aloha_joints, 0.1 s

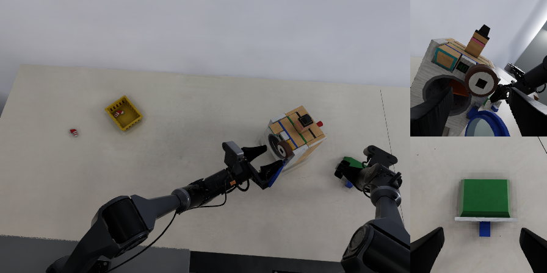R joints -29 105 -60 2 30 -4, 330 -501 72, 30 -15 -94, -48 -88 -1, 99. L joints -51 130 -76 7 -50 -33, 352 -210 175, 52 -85 -1, -74 -45 49, 69. Camera 71 -36 966, 39 2 -92, 6 -100 0
[-0.897, 2.268, -1.318, 0.116, -0.878, -0.578, 0.69, -0.498, 1.840, -1.050, 0.036, 0.528, -0.069, 0.99]

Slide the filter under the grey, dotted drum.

[-0.897, 2.268, -1.318, 0.116, -0.878, -0.578, 0.70, -0.506, 1.834, -1.046, 0.027, 0.518, -0.081, 1.00]
